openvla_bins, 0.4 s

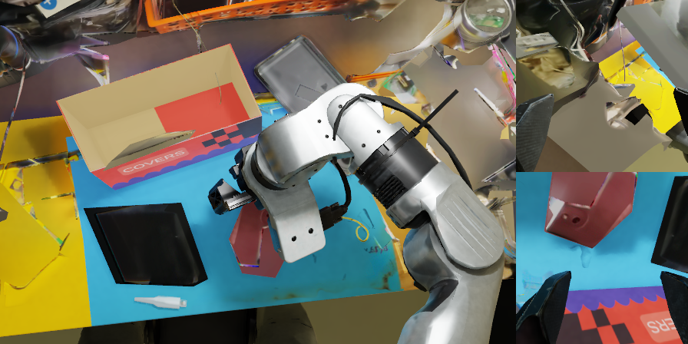R -14 22 791, -29 27 92, -86 35 -37, 66. L -401 69 554, 34 -58 73, 88 47 -4, 82. Camera 846, 9 -17 -98

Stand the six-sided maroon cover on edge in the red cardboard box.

130 132 136 143 134 114 206 128 128 128 128 128 128 255
